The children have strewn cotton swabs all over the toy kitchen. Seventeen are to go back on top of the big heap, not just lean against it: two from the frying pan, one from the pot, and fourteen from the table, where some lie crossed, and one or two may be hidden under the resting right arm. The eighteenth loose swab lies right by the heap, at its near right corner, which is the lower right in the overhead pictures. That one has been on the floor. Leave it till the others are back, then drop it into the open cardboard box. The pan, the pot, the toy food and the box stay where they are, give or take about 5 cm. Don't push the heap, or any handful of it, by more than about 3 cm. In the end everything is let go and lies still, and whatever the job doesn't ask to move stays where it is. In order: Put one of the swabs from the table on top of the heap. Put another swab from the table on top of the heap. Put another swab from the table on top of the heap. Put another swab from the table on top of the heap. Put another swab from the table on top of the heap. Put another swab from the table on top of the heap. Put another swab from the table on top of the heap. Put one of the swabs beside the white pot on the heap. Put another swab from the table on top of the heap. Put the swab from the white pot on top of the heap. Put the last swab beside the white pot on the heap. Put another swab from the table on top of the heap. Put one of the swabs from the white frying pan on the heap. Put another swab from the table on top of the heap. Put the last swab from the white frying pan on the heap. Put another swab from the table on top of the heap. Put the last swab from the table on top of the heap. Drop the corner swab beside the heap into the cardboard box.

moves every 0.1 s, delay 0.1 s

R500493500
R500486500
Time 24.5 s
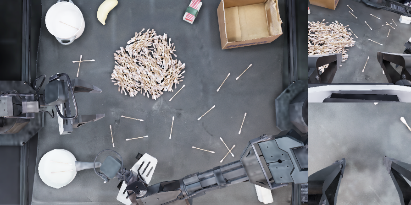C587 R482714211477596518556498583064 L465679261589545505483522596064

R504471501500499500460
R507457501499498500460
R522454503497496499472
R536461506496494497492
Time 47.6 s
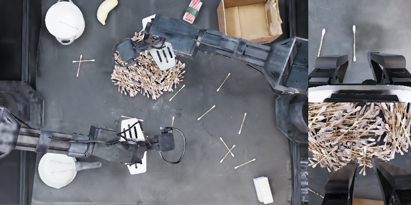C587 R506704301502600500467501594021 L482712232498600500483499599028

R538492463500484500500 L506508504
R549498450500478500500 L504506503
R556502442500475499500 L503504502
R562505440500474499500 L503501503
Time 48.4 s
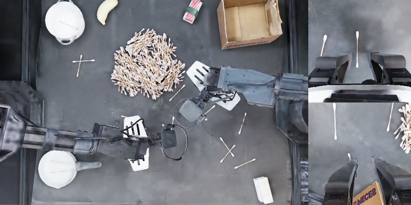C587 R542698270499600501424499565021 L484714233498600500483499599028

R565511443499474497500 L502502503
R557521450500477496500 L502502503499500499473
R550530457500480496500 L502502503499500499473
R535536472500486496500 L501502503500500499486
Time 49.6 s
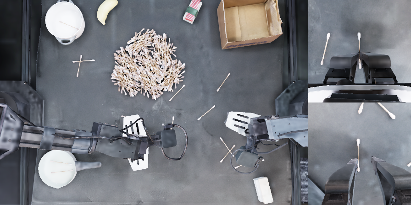C587 R567712246496600500405497531021 L483710234497600501483499599001

R509510500501500495500 L513466542499493498500
R509510499501500494500 L517479562500489498500
R509510499501500495500 L520487574500488498500
R507507499500499496500 L520493576500488498500
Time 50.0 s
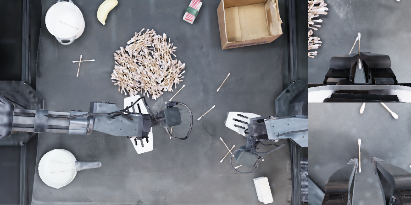C587 R568713246498600501405498531021 L486702249497600500474500597001

R504504500 L518497574500488499500
R502503500 L515505556500490499500
R502502500 L512511542500493499500
L509509522500497499500
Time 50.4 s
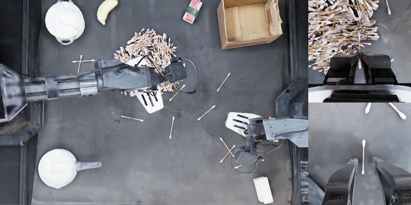C587 R569714245501600501405501531021 L491703273497600499461500592001

L506506510
L506500504
L505497502
L504496501
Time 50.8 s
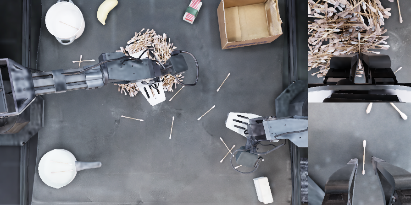C587 R570714245501600501405501530021 L492707276497600499460500591001

L504496501
L504496502
L504496501
L503496501
L502497501
L501498501
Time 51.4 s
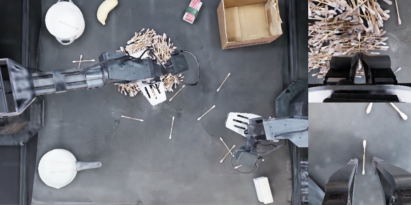C587 R570714245501600501405501530021 L492706277498600499460500592001

L501498501
hold
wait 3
R500500501500500500478 L500499500500500499528
R500500501500500500478 L499499500500500500528
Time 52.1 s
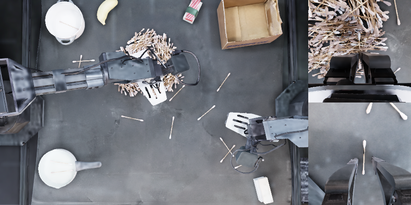C587 R570714245501600501405501530015 L493706277498600499460500592005

R500500500500500500490 L499497500501500500519
R500499500 L499495499
L499489492500503499500
L499482484500507499500
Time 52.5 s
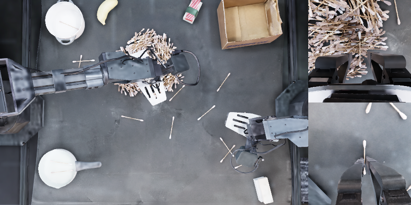C587 R569714245501600500405501530001 L493705277498600499460500592028

R500492500 L497484463500516499500
R500485500 L495490445500523500500
R495469503500502501500 L492496427500530501500
R488457506500504502500 L489500419500534501500
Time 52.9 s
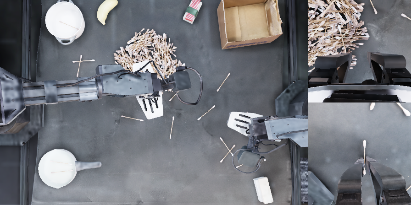C587 R571712246503600501405502531001 L493700265500600500479500598028

R474458518500510502500 L488508427500531501500
R464466528500515502500 L489514438500526501500
R450479542500522502500 L491523461501516501500
R442489550500527502500 L493532477501510501500
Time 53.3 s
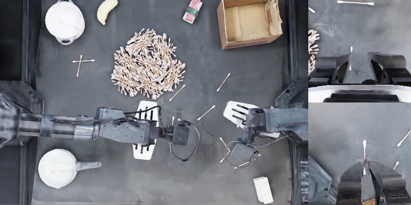C587 R563700253503600501410502543001 L491701241500600499514500599028

R435494557500530502500 L494529490501505502500
R434495558501531502500 L494522496
R433495559501531502500 L494513498
R433495559501530502499 L494510498
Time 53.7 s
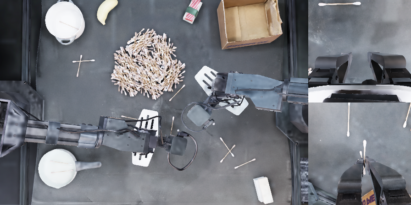C587 R542700271503600500431502572001 L491707238501600500519500598028

R434494561501530502499 L494508498
R434494560501530502499 L494508498
R442492553501527503499 L494508498
R449491545502523503499 L494508498
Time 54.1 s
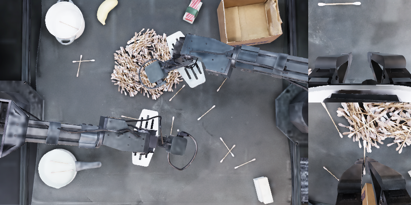C587 R521701291505600499462502592001 L491708238500600500519500598028

R463493531502515503499 L495506498
R474496520502509503499 L497503498
R484501511502504504499 L498502499
R490506507502503504499
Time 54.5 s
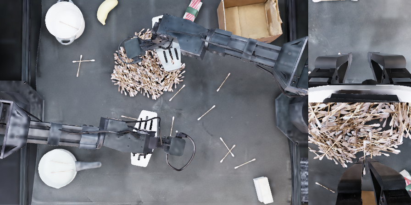C587 R511704300505600499478502598001 L490710237499600500520500598028

R493502505502502504499
R495500504501501503499
R497497502
R497494502
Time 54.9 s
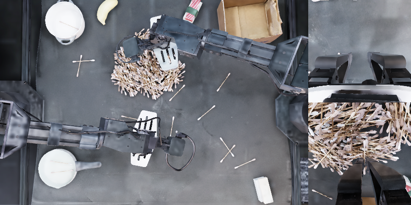C587 R509707301503600500479501598001 L489710237499600500520500598028

R498493501
R498493502
R498493502
R497492502
R498493502
R498494502
R498494502
R499494501
R498494501
R499495501
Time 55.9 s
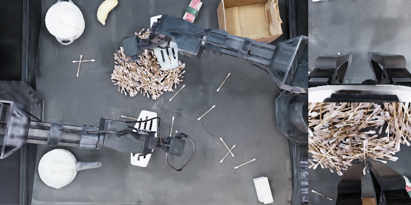C587 R509707302502600500480501598001 L489710237499600500520500598028

R499498500
hold
hold
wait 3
R499498499500500500522 L498500503
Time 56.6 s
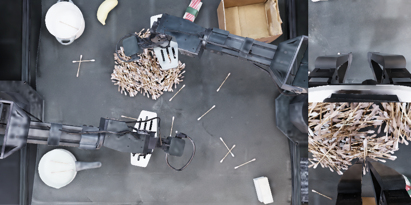C587 R509706302502600500480501598001 L489710237499600500520500598028

R499498499500500500522 L496500507
R500497499500500500515 L490499517
R499495500 L486497526
R506489497500497500500 L485498532
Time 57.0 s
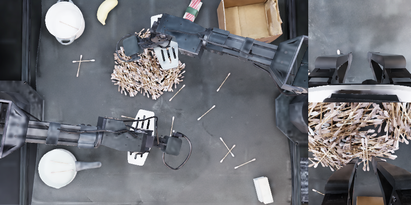C587 R509705302502600500480501598022 L486711239497600501522500598028

R513485492500493500500 L485500532
R531488483500485500500 L489502523
R546495474500478499500 L493504516
R561501465500471499500 L497505509
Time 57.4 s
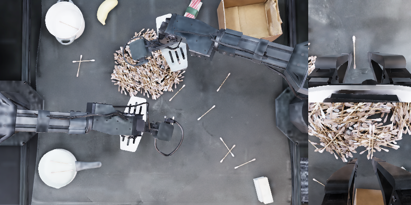C587 R515700299501600500470500595022 L481712248498600500521500598028

R570504459500466499500 L499506505
R572509457500466499500 L501504504
R572514459500467498500 L500504504
R560525466499473497500 L499503504
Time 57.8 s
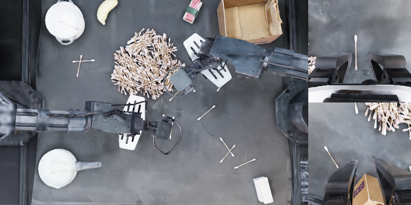C587 R538699287499600501436499576022 L481714248499600500521500598028

R550534472499478497500 L499503504
R533538481499486496500 L499502504
R520536487499492497500 L500501504
R512531492499496497500 L499502504
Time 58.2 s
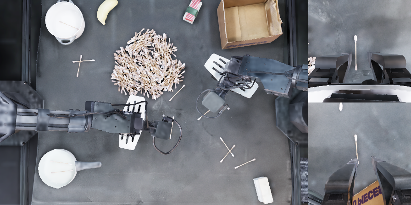C587 R552706279498600501420498560022 L481714248499600500521500598028

R509528494499497496500 L500501504
R509522495498497495500 L500502504500499500473
R508517495498497495500 L500502504500499500473
R508515495498498495500 L499502501499499501486
